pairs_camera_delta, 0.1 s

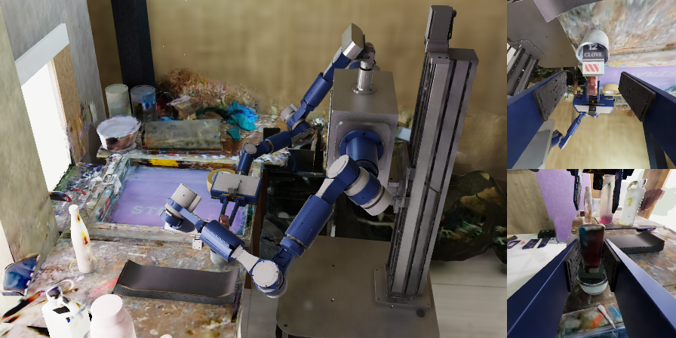R -87 161 1740, -24 75 -62, -97 -14 21, 25. L -123 189 1630, 26 23 94, -95 -13 29, 68. Camera 1367, 0 -83 -56

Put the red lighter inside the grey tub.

R: position x=-1 y=+3 z=-4 grip=-17 | L: position x=+2 y=+2 z=+1 rotation rx=-0.4 ry=-0.1 rz=-0.2
